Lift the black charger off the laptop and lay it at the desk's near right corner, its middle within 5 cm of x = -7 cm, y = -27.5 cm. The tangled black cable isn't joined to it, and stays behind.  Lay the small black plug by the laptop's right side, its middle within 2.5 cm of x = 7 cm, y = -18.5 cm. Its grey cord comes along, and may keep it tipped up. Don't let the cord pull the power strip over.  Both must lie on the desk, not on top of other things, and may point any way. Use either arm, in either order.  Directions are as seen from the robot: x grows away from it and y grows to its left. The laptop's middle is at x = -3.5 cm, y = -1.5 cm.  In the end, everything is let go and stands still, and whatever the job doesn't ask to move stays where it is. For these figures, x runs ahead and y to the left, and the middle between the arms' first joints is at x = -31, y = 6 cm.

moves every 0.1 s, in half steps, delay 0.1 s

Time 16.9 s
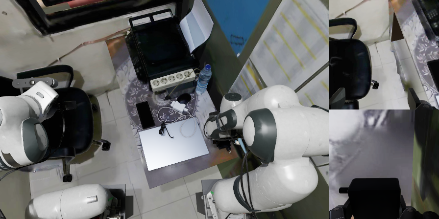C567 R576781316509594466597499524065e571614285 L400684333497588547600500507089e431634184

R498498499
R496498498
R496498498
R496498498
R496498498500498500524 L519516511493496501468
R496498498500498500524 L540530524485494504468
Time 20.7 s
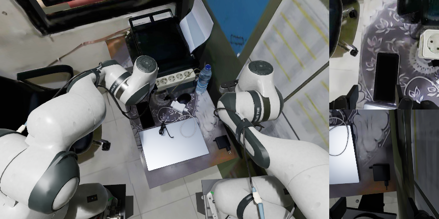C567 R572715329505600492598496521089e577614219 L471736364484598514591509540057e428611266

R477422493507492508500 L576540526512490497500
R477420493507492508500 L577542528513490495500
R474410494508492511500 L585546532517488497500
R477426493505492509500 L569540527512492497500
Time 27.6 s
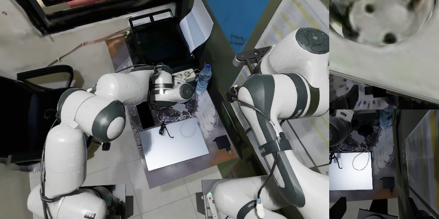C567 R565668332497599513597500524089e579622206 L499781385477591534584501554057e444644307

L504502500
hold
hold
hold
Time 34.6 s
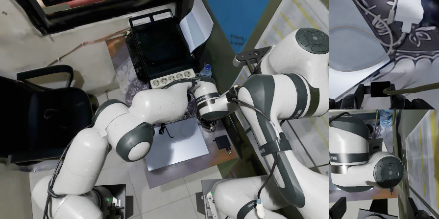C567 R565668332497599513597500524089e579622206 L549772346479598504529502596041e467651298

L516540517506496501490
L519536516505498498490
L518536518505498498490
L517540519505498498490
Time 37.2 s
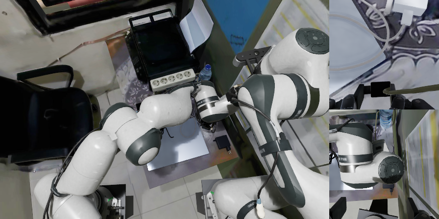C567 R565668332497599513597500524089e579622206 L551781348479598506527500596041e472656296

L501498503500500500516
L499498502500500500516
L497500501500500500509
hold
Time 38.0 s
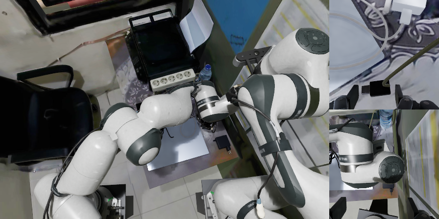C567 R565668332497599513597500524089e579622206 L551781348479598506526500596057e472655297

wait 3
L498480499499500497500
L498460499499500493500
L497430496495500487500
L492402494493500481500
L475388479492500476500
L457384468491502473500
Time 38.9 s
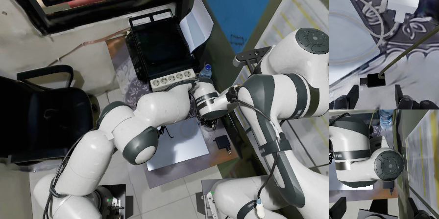C567 R565668332497599513597500524089e579622206 L554772350488599504526499597057e467650296

L447402459492502476500
L444422455493502481500e422396463
L453450460496502489500e448424466
L466472464
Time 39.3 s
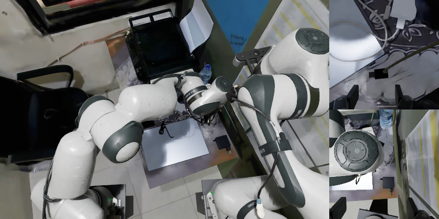C567 R565668332497599513597500524089e579622206 L549760347500600500526500597057e459639295

L478484472
L484488479
L487490485
L488488488
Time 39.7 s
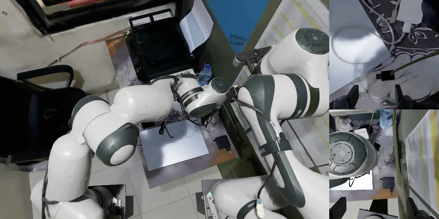C567 R565668332497599513597500524089e579622206 L548760345500600500526500597057e457636293

L489486490
L489484490
L491484491
L491484491
L489484490
L489484490
L489484490
L489484490
L489484490
L491486491
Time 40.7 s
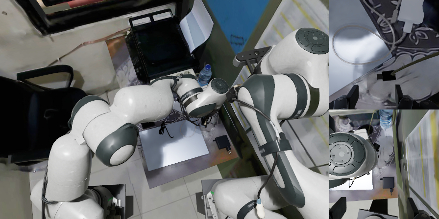C567 R565668332497599513597500524089e579622206 L547759345500600500526500597057e457635293

L495490493
L496494494
L500498496
L502500496
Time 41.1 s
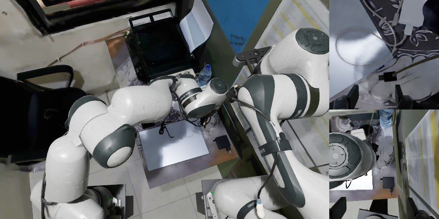C567 R565668332497599513597500524089e579622206 L546758344500600500526500596057e456634292

L504502497
L504502497
L504500497
L504500497
L505500498
L505500498
L505500498
L505500498
L505500498
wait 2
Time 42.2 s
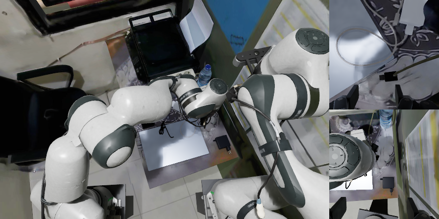C567 R565668332497599513597500524089e579622206 L546758344500600500527500596057e455634292

hold
hold
hold
hold
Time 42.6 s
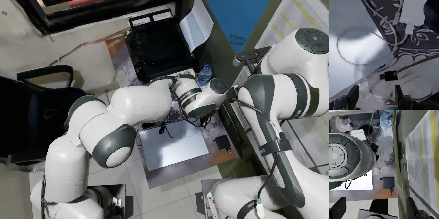C567 R565668332497599513597500524089e579622206 L546758344500600500527500596057e455634292

hold
hold
hold
hold
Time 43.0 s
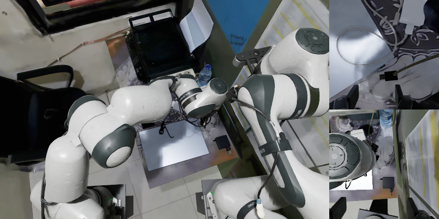C567 R565668332497599513597500524089e579622206 L546758344500600500527500596057e455634292

done
